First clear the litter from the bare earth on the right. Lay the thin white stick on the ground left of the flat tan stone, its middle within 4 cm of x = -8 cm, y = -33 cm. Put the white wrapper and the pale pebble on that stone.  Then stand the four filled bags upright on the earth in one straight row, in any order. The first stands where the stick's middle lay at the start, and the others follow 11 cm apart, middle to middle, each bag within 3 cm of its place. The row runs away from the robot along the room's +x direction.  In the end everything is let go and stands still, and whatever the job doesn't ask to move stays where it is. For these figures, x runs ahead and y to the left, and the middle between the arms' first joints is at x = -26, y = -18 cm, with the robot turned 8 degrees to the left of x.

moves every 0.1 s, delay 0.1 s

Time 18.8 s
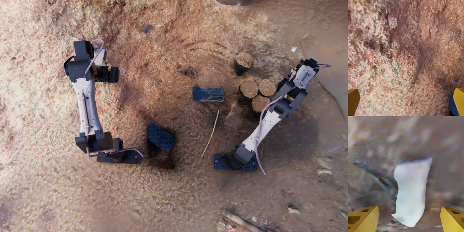C568 R650807398495600495591502458060 L430733386504589546600499493094

R495511495497501503500
R494511495497501503500
R494511495497501503500
R494510494497501503500
R494511494497501503500
R494510494497501503500
R494510494497501503500
R494510495497501503500
R495510495497501503500
R495510495497501502500
R496510496497501502500
R496510495497501502500
R495510495497501502500
R495510495497501502500
R495510495497501502500
R495510495497500503500
R495510495497500503500
R495510496497500502500
R496509496496500499500
R496508496495501496500
R495507495493501494500
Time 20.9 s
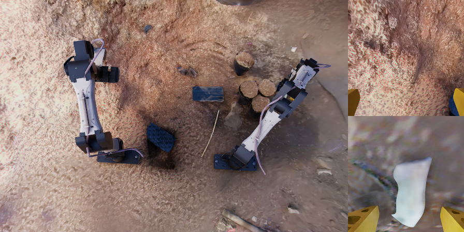C568 R650807398496600495590501457060 L430733386504589546600499493094

R496506494492501492500
R496505494494501494500
R496505494496501497500
R496505494496500499500
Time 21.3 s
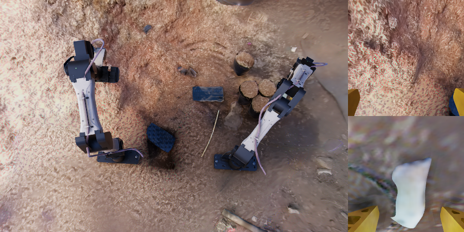C568 R650807398502600491590494456060 L430733386504589546600499493094

R496505495496499499500
R496505495496499499500
R497505495496499499500
R497504495496499499500
R497504495496499499500
R497505496497499499500
R497504496497499499500
R497505495496499499500
R496505495496499499500
R497504496497499499500
R497505496497499500500
R497505495497499501500
R497504496498499502495
R497505496499499504495
R497504497499498503494
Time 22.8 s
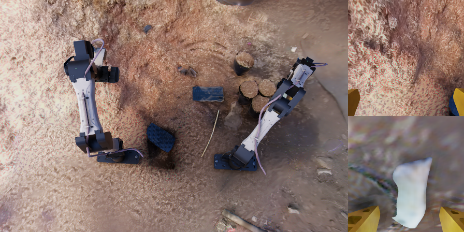C568 R650807398501600491589495455056 L430733386504589546600499493094

R497504497499498503494
R497504497499498503494
R496504498499498503494
R496504498499499503494
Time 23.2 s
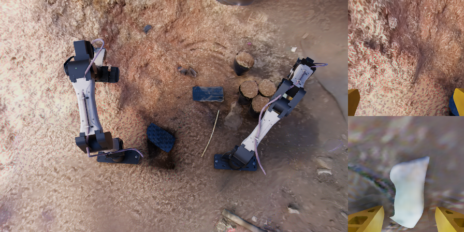C568 R650807397502600491590494456048 L430733386504589546600499493094

R495504499499499503494
R494504499499499503494
R495504500500499503494
R495504501500499503494
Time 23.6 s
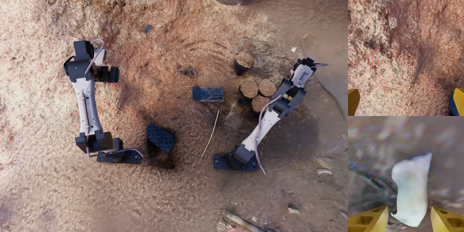C568 R650807397501599490590494456039 L430733386504589546600499493094

R495504501500499502494
R495504501500499502494
R495504501500499503495
R495504501500499503495
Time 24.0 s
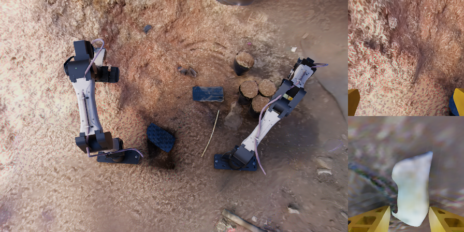C568 R651807397501599490590494456037 L430733386504589546600499493094

R495502501500499502507
R495500502
R496492503502499501500
R497484504504499500500
R499472506506499498500
R500461508508499497500
R500456509509499496500
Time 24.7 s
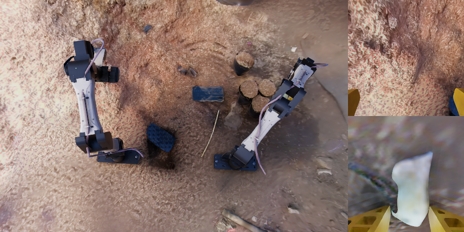C568 R650807396501599489590495456037 L430733386504589546600499493094

R504451511511499493500
R505451512511499493500
R505452511511499493500
R505456511510499493500
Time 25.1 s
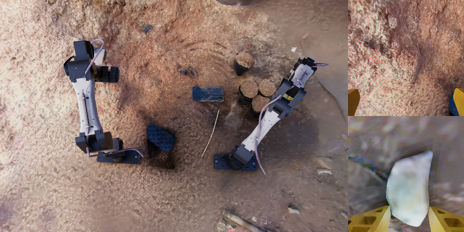C568 R650806396500600490590496456037 L430733386504589546600499493094

R504458510509499494500
R505459510509499494500
R505459510509499494500
R505460510509499494500
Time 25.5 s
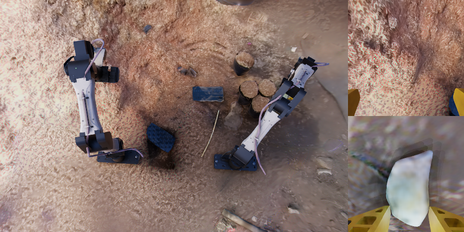C568 R650804397501600492590496456037 L430733386504589546600499493094

R504466508508499494500
R503476506506499496500
R502488503503500498500
hold
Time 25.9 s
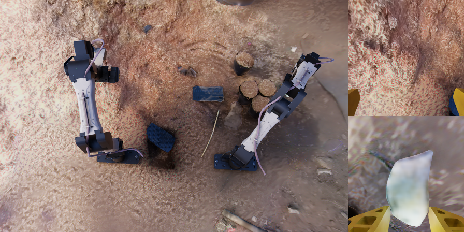C568 R651794398506600499590494456037 L430733386504589546600499493094

R501504501
R500504501
R500503500
R500503500
R500503500
R500503500
R500503500
R500503500
R500503500
R499496499499498500500
R497490498
R494472497500494500500
R491456494500491500500
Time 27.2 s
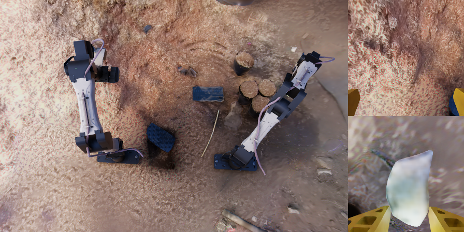C568 R650793398505600498590495457037 L430733386504589546600499493094

R483444491501483499500
R477437489503477499500
R463445482503466499500
R453457477503458499500
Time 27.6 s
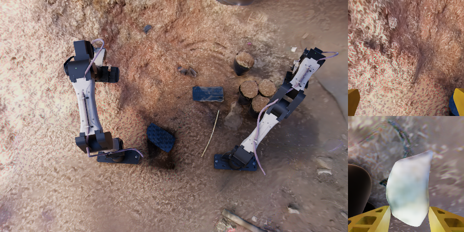C568 R644778392503600495597496475037 L430733386504589546600499493094

R442475467499450501500
R438489463497445501500
R436497459496442501500
R437498458495441500500
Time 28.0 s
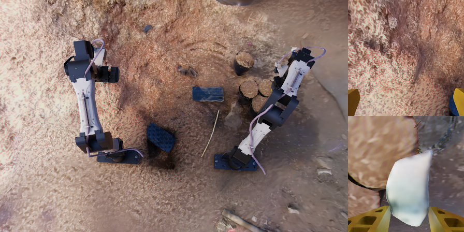C568 R623772382503600496597498526037 L430733386504589546600499493094

R438497458496441499500
R440497459496441498500
R444504459496443497500
R449509461496446496500
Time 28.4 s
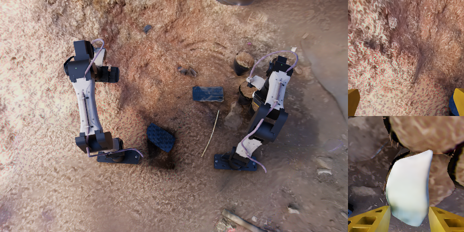C568 R604771371504600496570500571037 L430733386504589546600499493094

R459526466496455496500
R467539471497462496500
R478553475496473496500
R485560478496480496500
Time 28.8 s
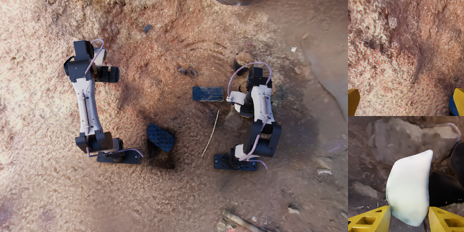C568 R587781362507600499527499596037 L430733386504589546600499493094

R493556483496487496500
R496550484495491496500
R500539487495495497500
R501533487494497497500
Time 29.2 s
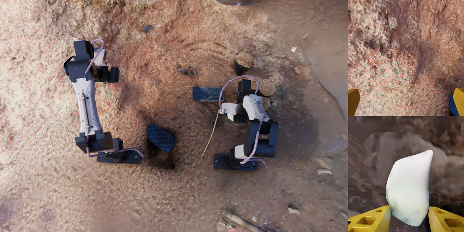C568 R585798361509600500517498599037 L430733386504589546600499493094

R502522488496498497500
R502515489496498497500
R502510490496498498500
R502508491496498498500
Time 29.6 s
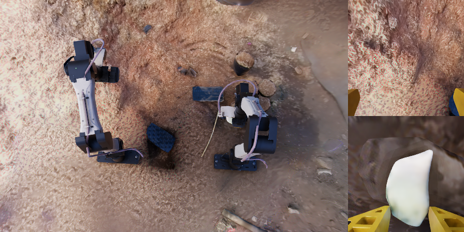C568 R585802360509600500516499599037 L430733386504589546600499493094

R502508491497498498500
R502507491497498498500
R502507491497499498500
R502505493497499498500
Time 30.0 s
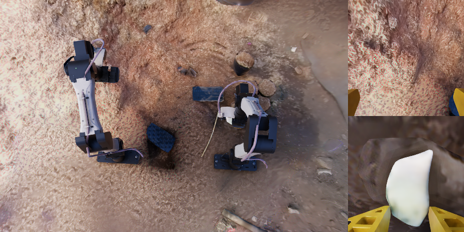C568 R585803359509600499515500599037 L430733386504589546600499493094

R502503495
R501502497
hold
hold
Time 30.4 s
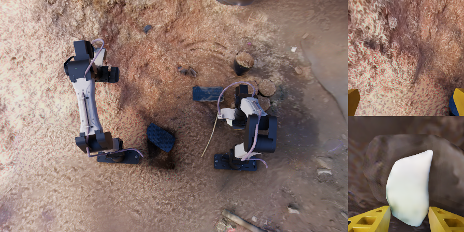C568 R585803358511599497515502599037 L430733386504589546600499493094

hold
R500500500500500500516
R499500500500500500516
R500500500500500500509
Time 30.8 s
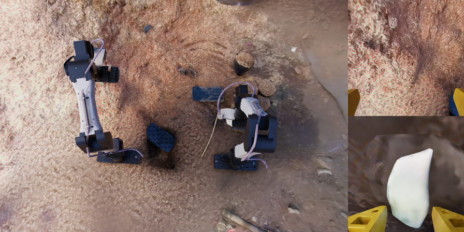C568 R585803358511599497514502599052 L430733386504589546600499493094

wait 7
R500498501501500500500
R500495502503500500500
R500488505507500500500
R500481508510500500500
R501472505512502500500
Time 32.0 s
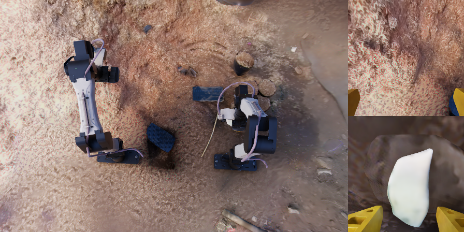C568 R585802358511599499514499599052 L430733386504589546600499493094

R502467499512504500500
R507467483509513501500
R513470470506522502500
R521480462505537504500
